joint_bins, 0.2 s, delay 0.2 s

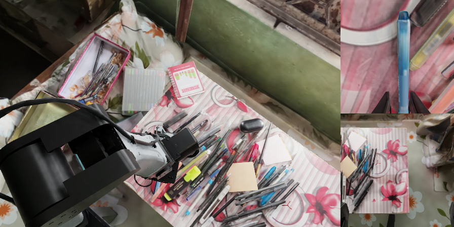R joints -13 78 99 -85 -6 -12, 274 -276 418, 45 0 -89, 0 -100 0, 98. L joints -18 107 33 -16 0 -44, 215 161 22, 1 0 -100, 44 -90 0, 20. Camera 161 77 774, 26 21 -94, 62 -78 0

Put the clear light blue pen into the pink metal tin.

128 128 128 128 128 128 255 128 132 130 127 127 126 49
